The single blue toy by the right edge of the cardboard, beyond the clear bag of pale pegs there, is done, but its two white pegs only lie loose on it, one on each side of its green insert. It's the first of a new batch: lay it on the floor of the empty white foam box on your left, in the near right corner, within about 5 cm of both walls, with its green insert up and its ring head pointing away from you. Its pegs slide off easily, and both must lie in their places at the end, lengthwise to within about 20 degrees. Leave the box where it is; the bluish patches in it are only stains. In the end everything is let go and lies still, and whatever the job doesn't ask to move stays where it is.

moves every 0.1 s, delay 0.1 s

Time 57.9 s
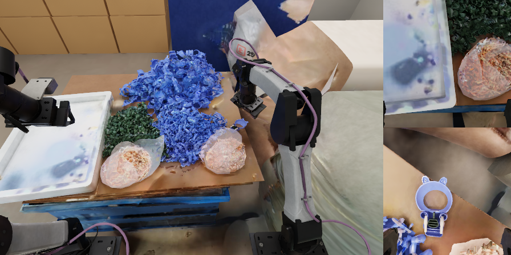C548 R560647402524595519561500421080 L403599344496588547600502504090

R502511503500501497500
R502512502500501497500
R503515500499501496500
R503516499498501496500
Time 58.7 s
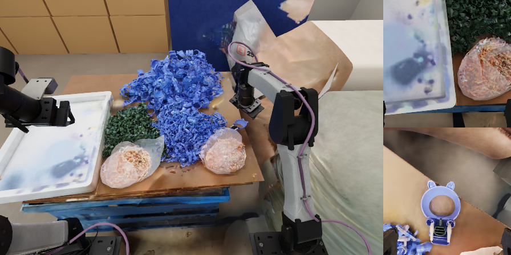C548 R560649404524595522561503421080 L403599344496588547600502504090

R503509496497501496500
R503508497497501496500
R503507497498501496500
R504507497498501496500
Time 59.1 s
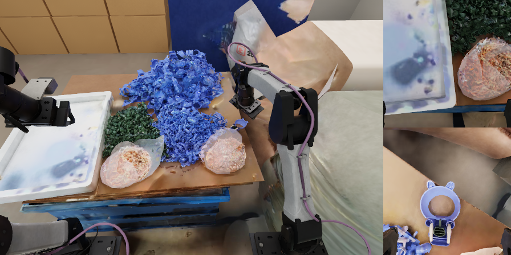C548 R560650404524595521561503421080 L403599344496588547600502504090

R503506497498500496500
R503506497498500496500
R504507496498500496500
R504507496498500496500
R504506496497500496500
R503504497498500496500
R503503497498500496500
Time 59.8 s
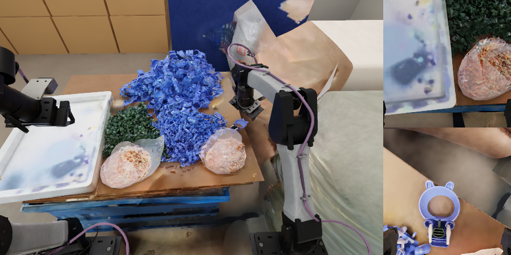C548 R560651404524595521561502420080 L403599344496588547600502504090

R503503497498500496500
R503503497498500496500
R503503497498500496500
R503503497498500496500
R503503497498500497500
R502503498498500498500
R501502499
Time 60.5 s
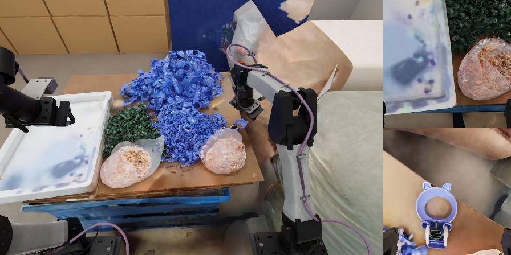C548 R560651403526595520561500420080 L403599344496588547600502504090

hold
hold
hold
hold
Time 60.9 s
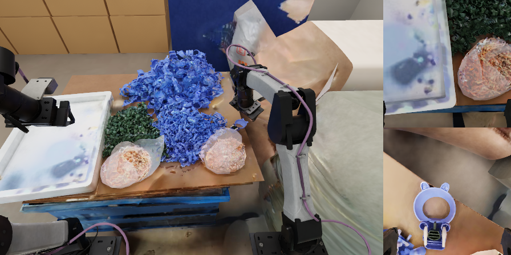C548 R561652403526594520561500420080 L403599344496588547600502504090

hold
hold
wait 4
R499509503500502500500
R498519505
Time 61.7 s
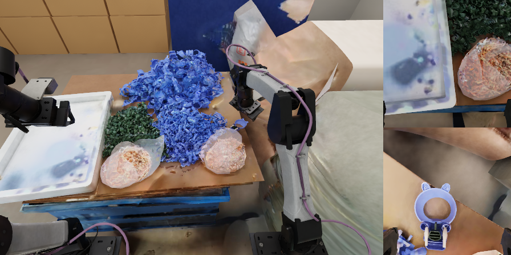C548 R561652403527594519561499420080 L403599344496588547600502504090

R497527506500504500500
R496531507500504500500
R497531508501503500500
R499529507502502500500
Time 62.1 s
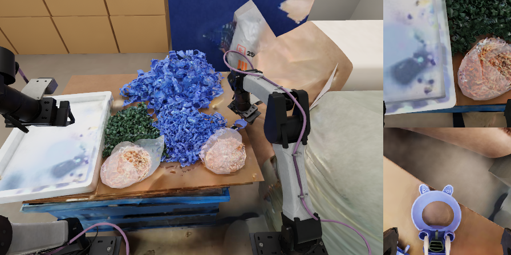C548 R560661405528595517559497419080 L403599344496588547600502504090

R500522506
R501519504
R501518504
R501518503
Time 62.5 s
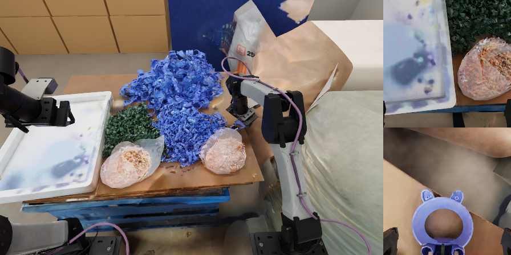C548 R559666406528594519558499419080 L403599344496588547600502504090

R502518501
R502517500
R502514499
R502514499
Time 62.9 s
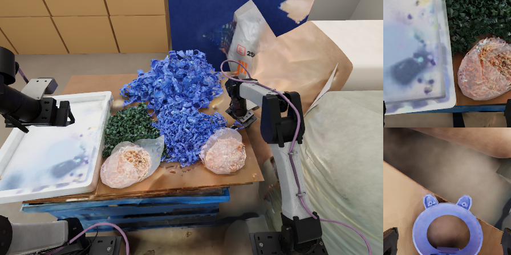C548 R559669407528594519558499419080 L403599344496588547600502504090

R503514499
R503513498
R503511498
R503509498
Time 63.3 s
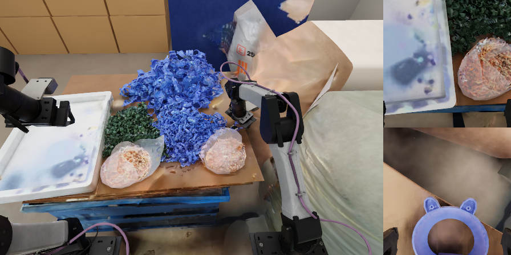C548 R559671408527594519558500419080 L403599344496588547600502504090

R503508497
R503507497
R503507497
R503506497
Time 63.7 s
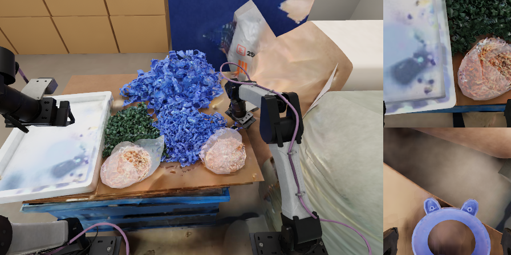C548 R559671408527594519558500419080 L403599344496588547600502504090

R503506497
R503505497
R503505498
R503505498
R503504498
R502504498
R503504498
R503504498
R503504498
R502504498
R503504498
R503504498
R502502499500501500495
R500500500500500500495
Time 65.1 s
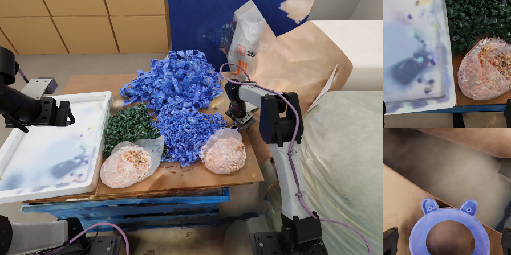C548 R559672408528594519558499419079 L403599344496588547600502504090

R501500500500500500492
R501500500500500500492
R501500500500500500492
R501500500500500500492
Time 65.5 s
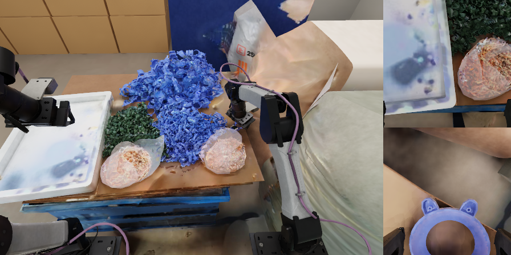C548 R559672408528594519558499419069 L403599344496588547600502504090

R501500500500500500492
R500500500500500500492
R501500500500500500492
R501500500500500500492
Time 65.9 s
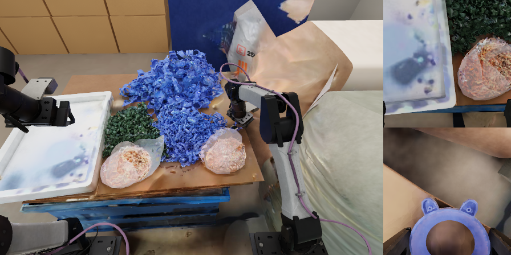C548 R559672408528594519558499419058 L403599344496588547600502504090

R501500500500500500492
R501500500500500500495
R500500500500500500495
R500495500500500500506
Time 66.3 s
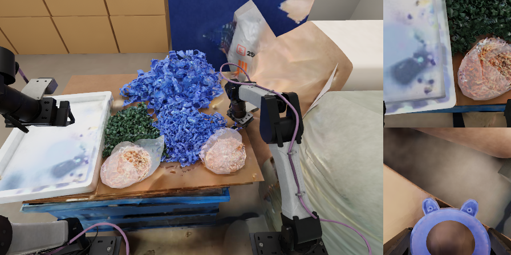C548 R559672408528594519558499419056 L403599344496588547600502504090

R500490500
R499476499
R498461499
R498463499
R496456496501499500500
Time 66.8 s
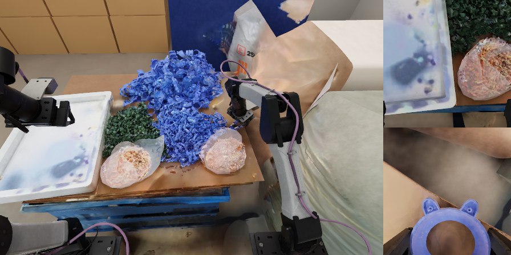C548 R559668408528594519558499419056 L403599344496588547600502504090

R494450492
R491442493502498500500
R485437489503498501500
R481437482503498501500
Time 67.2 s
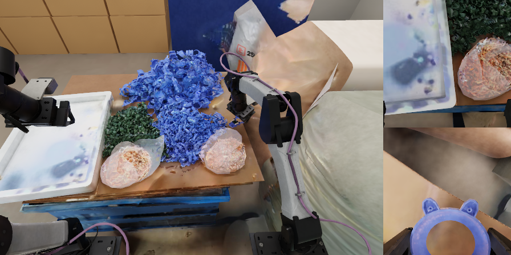C548 R557659407528594518560497420056 L403599344496588547600502504090

R480441478502498501500
R475449474503498501500 L501501500
R472458471503499501500 L501503499500502500500
R470465467503499501500 L502504499
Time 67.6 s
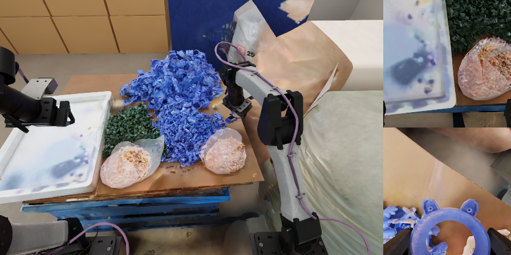C548 R550649402527594519562498422056 L403599344496588547600502504090

R469473465 L503507498499505500500
R469478466 L505508499500507500500
R470481467503501501500 L507509498500509500500
R470482467503501501500 L510511498500511500500
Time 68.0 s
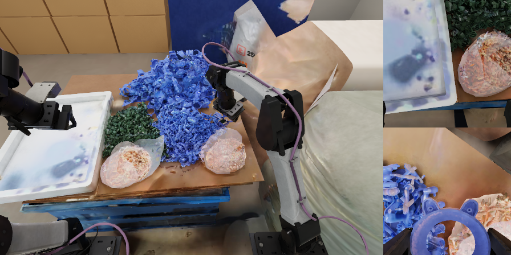C548 R539645392527594519565497424056 L403602343497590544600503501090

R470482467503501501500 L511511497501513499500
R469481468504501502500 L512512497501514499500
R481482477504502502500 L510507499502511499500
R482483476503502501500 L511507500502511499500
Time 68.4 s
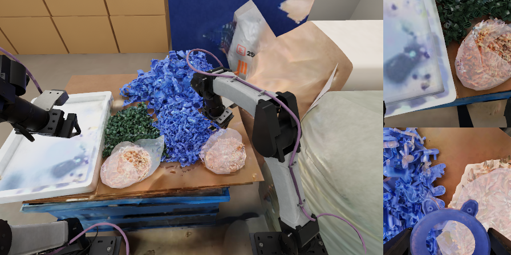C548 R526645381526594520567497426056 L405608341502592540599502490090

R480483474503502501500 L511508499502512499500
R475483469503501501500 L512512498502513499500
R481483473 L510508498502510499500
R480482473502501502500 L511507499502511499500
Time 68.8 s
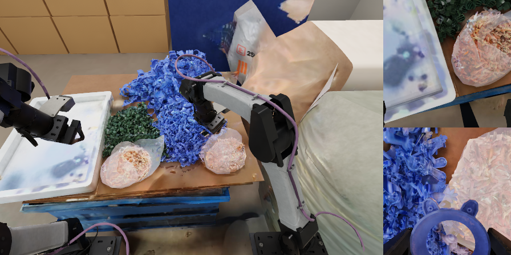C548 R517645374526594521568497427056 L407613340505592538598502481090

R481483472502502501500 L512508499502512499500
R477484468 L514512498501514498500
R471484465502501501500 L514514497500515498500
R469484464 L515513497501515498500
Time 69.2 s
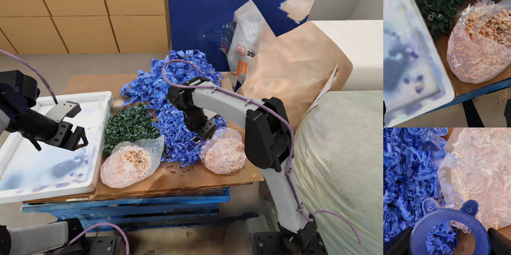C548 R511644367526594521568497427056 L409617340508593536596502473090

R470484466502501502500 L515513497501515498500
R472487468 L514512498501514498500
R473492468500502500500 L513510498501513498500
R472496467 L513508499501513498500
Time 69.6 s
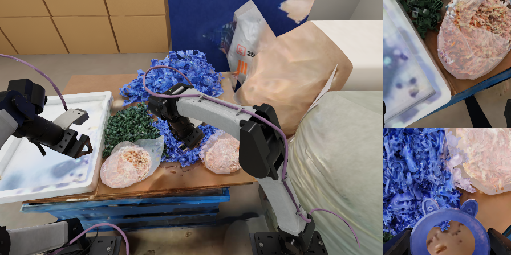C548 R497641356523594525570502429056 L411623338513594532592501460090

R474507467498501498500 L512507499501511498500
R476514467498501498500 L510505499501509498500
R480516469498502498500 L509504499501507497500
R485524476498502499500 L508502499501505497500
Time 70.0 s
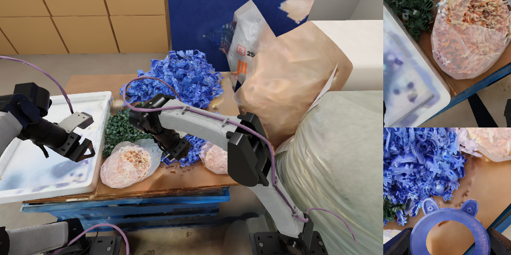C548 R488644348523594526572501430056 L413625338515594531588501453090

R488532482 L507500499501504497500
R491536487 L507499499501503497500
R494542491 L507499499501502497500
R495542494 L506499499501502497500
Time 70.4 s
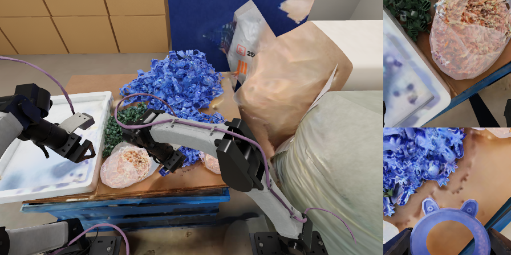C548 R484655343525593525571500430056 L413625338515594531588502452090

R496538495 L506499499500502497500
R496530496 L506499499500502497500
R496524497 L506499499500502497500
R497520496 L506499499500502497500
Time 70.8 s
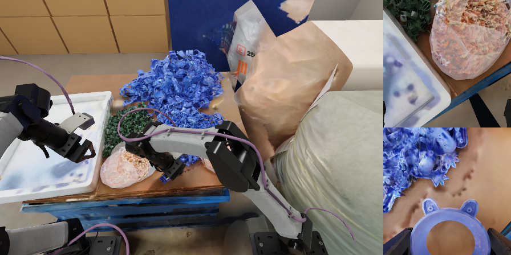C548 R484665342525593525571500429056 L413625338515594531587502451090

R498518495 L506499499500502497500
R499516494 L506499499500502497500
R500515494 L506499499500501497500
R501514494 L505499499
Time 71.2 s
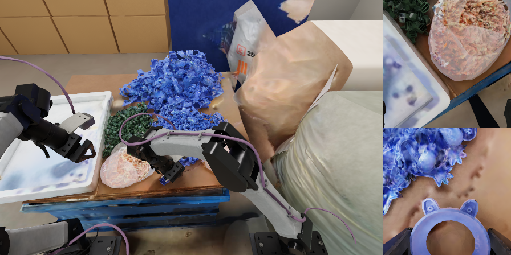C548 R483669343524594526571502429056 L414625338517593531587501451090

R502513493 L503500498
R502513493497501499500 L502500498
R502511493497501499500 L501500498
R502509493497501499500 L501500498
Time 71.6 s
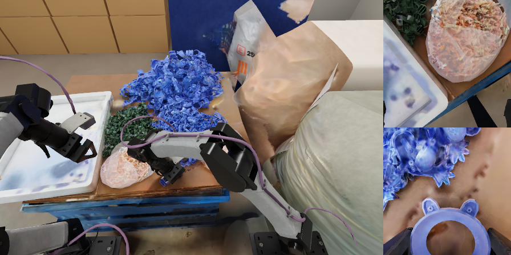C548 R483671343524594526571502429056 L414625338518593532587500450090

R502508493497500499500 L501500498
R502508493497500499500 L501500498
R502508493497500499500 L501500498
R502508493497500499500 L501500498
R502508493497500499500
R502508493497500499500
R502507493497501499500
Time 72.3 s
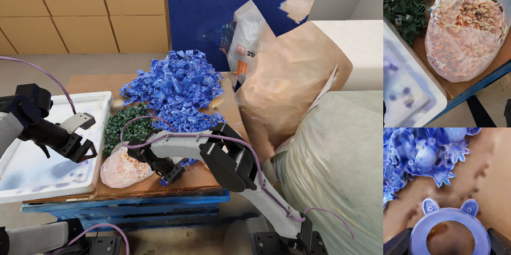C548 R483671343524594526570502429056 L415625338518593531587499450090

R502507493497501499500
R502507493497500499500
R502507493497500499500
R502507493497500499500
R502507493497500499500
R502507493497500499500
R502507493497500499500
R501502497499500499500
R500498500500500500500
R500498500500500500519
R500498500500500500519
R500498499500500500512
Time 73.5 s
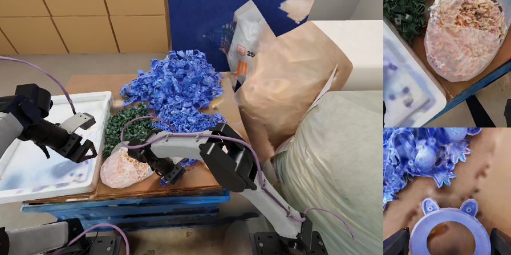C548 R483672343524594526570502429068 L415625338519593531587499450090

R501497499
R501497500
R501496500
R501488500
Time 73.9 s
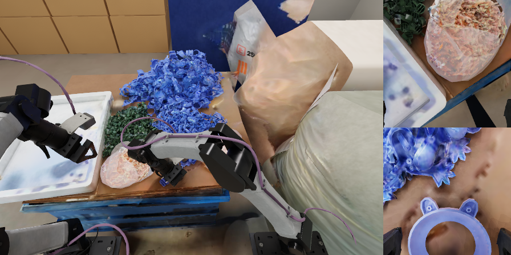C548 R483672343524594526571502429074 L415625338519593531587499450090

R501481500
R502466500
R503451501
R502443502
R508437502501499501500
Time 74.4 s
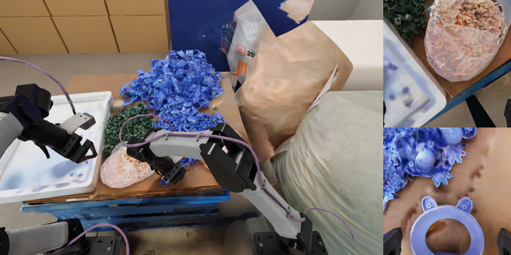C548 R483667343525593525571500429074 L415625338519593531587499450090

R515432503
R519430504501498502500
R528435507502496502500 L504501500500501500500
R537443510502494501500 L509502500
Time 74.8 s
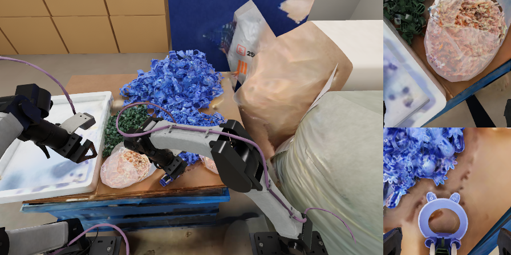C548 R485654342524594526572500431074 L415625338519593531587499450090

R544451512502493500500 L512502500500502500500
R548461513502492499500 L519503501501502501500
R547468515503491499500 L525504502501502501500
R547471516505490500500 L529505502501502502500
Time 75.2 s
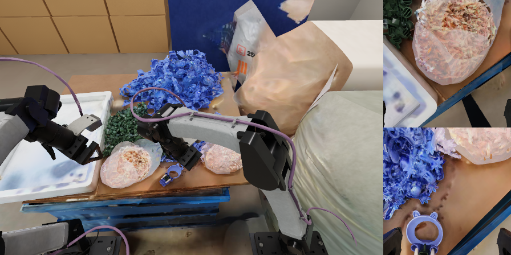C548 R498646344525594525575498434074 L421626337521593529584497446090

R531474516506492502500 L517503504
R531474517506492502500 L518503505502498503495
R532474518507491502500 L523504506502499503495
R543476518506491501500 L531506505502500503500
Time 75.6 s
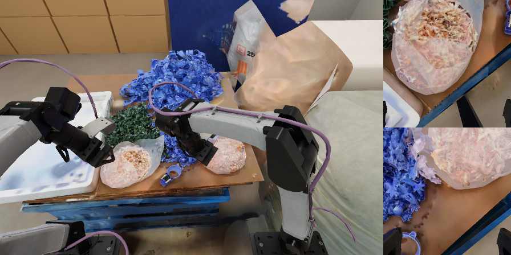C548 R510644346524594526580497440074 L432628336523594527581497441086

R533475516507493501500 L521504506502499503500
R531473517507492502500 L520505508502497503500
R533475517507491501500 L523506509502498503500
R542477516506490500500 L531509508501500503500
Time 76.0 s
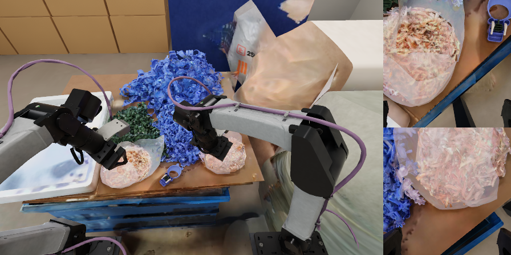C548 R521641349522593529583497445074 L442629335524593526578498438086

R534477515506493501500 L522508508501499503500
R532476515507492501500 L523509510501498503495
R533478514507491501500 L528508510502499503495
R538479514506490500500 L534509510502500503495
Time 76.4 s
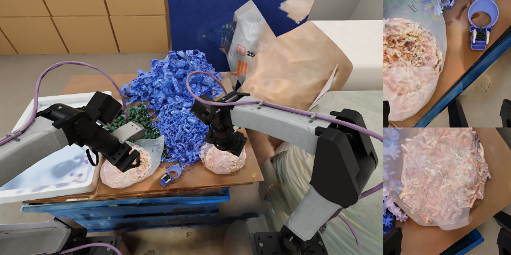C548 R533639351521593531586497450074 L452632334524594523575497434081

R534478514506492501500 L538510511503500502495
R523479512506492501500 L538509515504499501500
R515483509505493501500 L538507517505499501500
R508485506504495502500 L538511520506499500500
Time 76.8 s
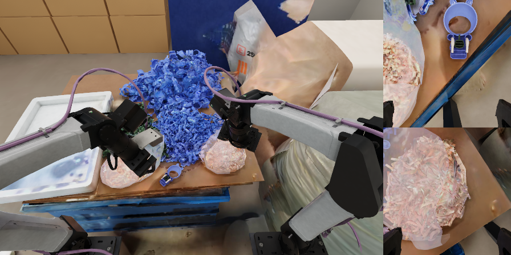C548 R543637354521592533589496454074 L465638332523595518571496430077

R505486505504497502500 L537516521506499500500
R502485504505498503500 L533518521506499500500
R501485504505498503500 L525520521506499500500
R501485504505499503500 L518518521506498499500
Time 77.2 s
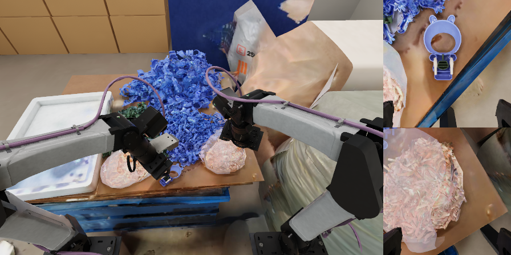C548 R543637354521592533590494456074 L475644334523596518569496428077

R501485504505499504500 L513517520506498499500
R501485504505500504500 L509518516505498501500
R502485504505500504500 L507518513504498502500
R502485504505500503500 L505515512504498502500
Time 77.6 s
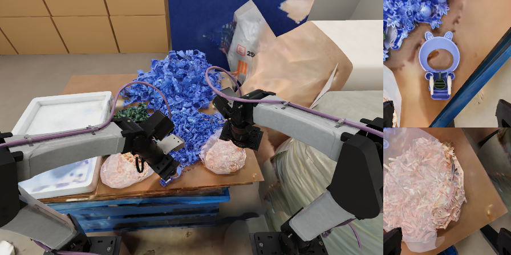C548 R543637354521592533590495457074 L478648336525595520570497428077

R502485504505500503500 L503513512504498501500
R502485504505500503500 L502513511504498502500
R502485504505500503500 L501513511503498502500
R502485504505500503500 L501514511503499502500
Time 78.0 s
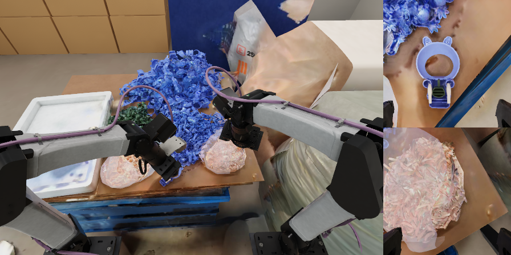C548 R543637354521592533590495457074 L480651337526594521570497428077

R502486504505500503500 L501512510503499502500
R501490503504500503500 L500510509503499502500
R499495503 L499507509503499502500
R499499502 L499506508502499502500
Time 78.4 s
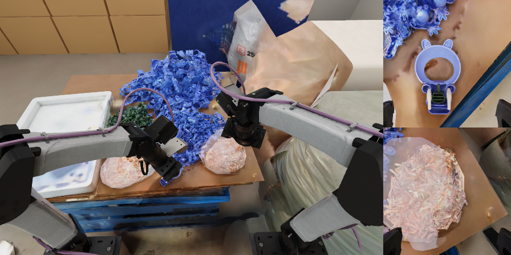C548 R544633355519591536590499457074 L480653338526594521570497428077

R499500502 L498506508502499503500
L498506507502499503500
L498505507502499503500
L498505508502499503500
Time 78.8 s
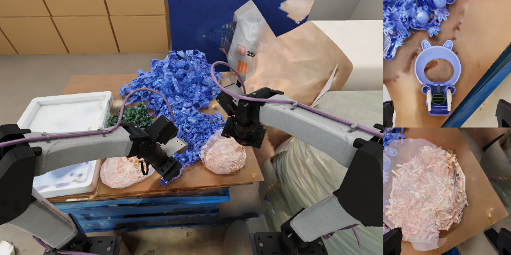C548 R544633355518591537590499457074 L480653338526594521570497428077

L498505507502499503500
L498505507502499503500
L498505508502499502500
L498505508502499502500
L498505508502499502500
L499504507502499503500
L499505507502499503500
L499504506502499502500
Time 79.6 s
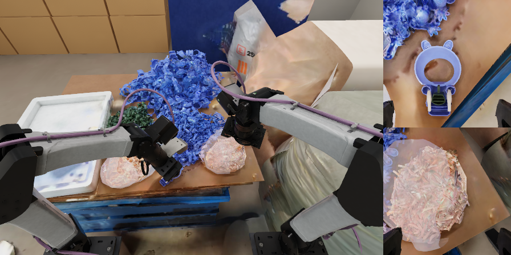C548 R544633355518591537590500457074 L480654338525595521570497428077

L498501507503499502500
L499501507503499501500
L499501507503499502500
L498501506502499502500
L498501506502499502500
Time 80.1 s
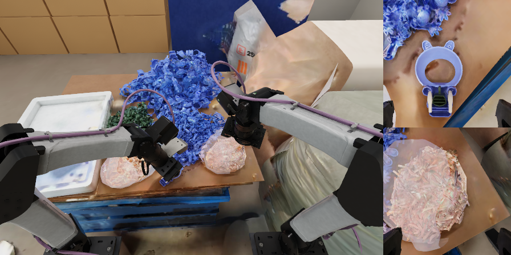C548 R544633355518591537590500457074 L480654338525594521570498429077

L498501506
L499501506
L498501505
L498501506
L498501506
L498501506
L499501505
L499501505
L499501505
L499501505
L499501505
L502509507
L503516509
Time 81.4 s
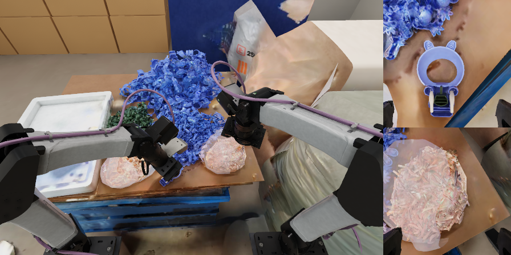C548 R544633355518591537590500457074 L480655339524595522570498429077

L505522510
L506523510
L506523509
L505522508
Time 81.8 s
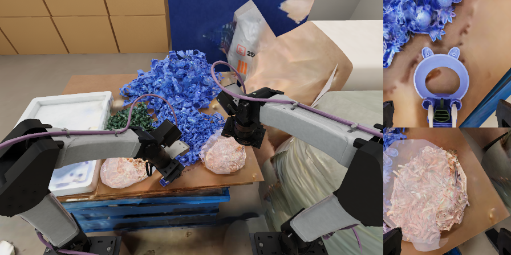C548 R544633355518591537590500457074 L481661340523595521570499429077

L504516507
L503514506
L503512506
L502512505
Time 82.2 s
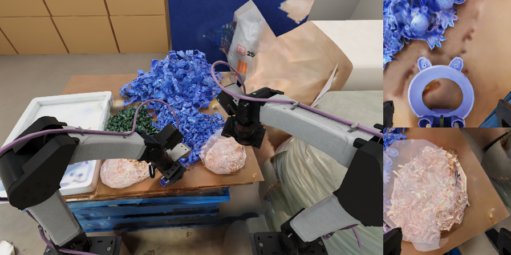C548 R544633355518591537590500457074 L483666342524595522570499429077

L501512504
L501511503
L501511503
L500512503
